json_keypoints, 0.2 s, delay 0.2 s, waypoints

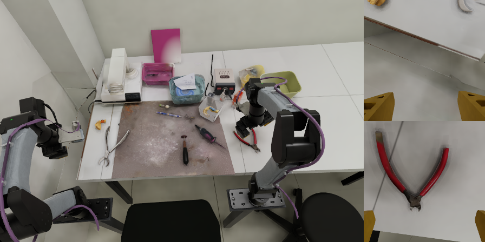R 262 -365 84, -4 -17 -98, 42 -90 14, 92. L 207 383 162, 24 6 -97, -93 -28 -25, 55. Camera -184 -47 891, 53 -2 -85, -6 -100 -2
{"right": {"points": [266.3, -344.3, 202.1, 238.4, -314.9, 76.1, 285.1, -415.4, 92.0]}, "left": {"points": [177.9, 374.9, 278.4, 172.1, 372.0, 152.8, 241.9, 393.2, 171.7]}}

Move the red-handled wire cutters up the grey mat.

{"right": {"points": [258.6, -347.4, 201.8, 230.9, -312.7, 76.8, 273.1, -416.7, 89.6]}, "left": {"points": [178.3, 375.2, 278.7, 171.9, 372.0, 153.1, 241.9, 393.3, 171.7]}}
